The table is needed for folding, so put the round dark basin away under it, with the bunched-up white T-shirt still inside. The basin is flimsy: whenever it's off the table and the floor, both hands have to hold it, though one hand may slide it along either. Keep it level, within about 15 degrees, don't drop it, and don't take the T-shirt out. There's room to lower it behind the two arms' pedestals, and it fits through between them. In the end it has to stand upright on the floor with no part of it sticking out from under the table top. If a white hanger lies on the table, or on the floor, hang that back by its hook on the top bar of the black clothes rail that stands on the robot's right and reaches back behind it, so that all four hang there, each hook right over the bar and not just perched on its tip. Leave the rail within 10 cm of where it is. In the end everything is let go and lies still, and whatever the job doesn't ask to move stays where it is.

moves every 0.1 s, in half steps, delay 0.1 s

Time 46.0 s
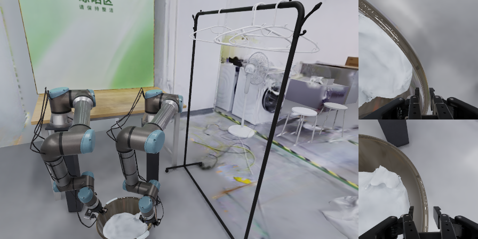C522 R469795506508593537598500478047 L383794525509590543402500522020

R500500500500500500511
R500500500500500500506
hold
hold
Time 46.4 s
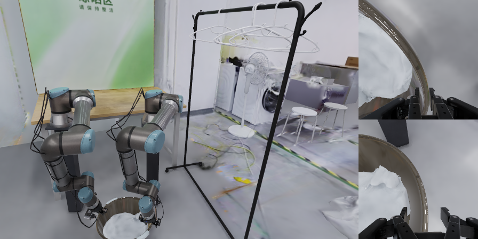C522 R469795506508593537598500478065 L383795525509590543402500522020

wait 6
R500488496
R501476493
R502464490
R504456486
R504454486
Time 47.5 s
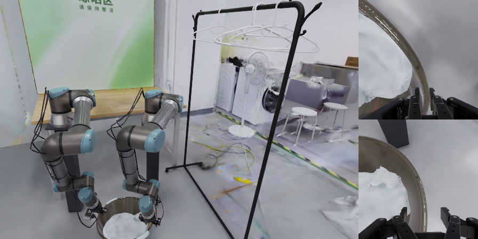C522 R469793505508593537598500478066 L383795525509590543402500522020

R504452486
R503452485
R503450485
R502462487
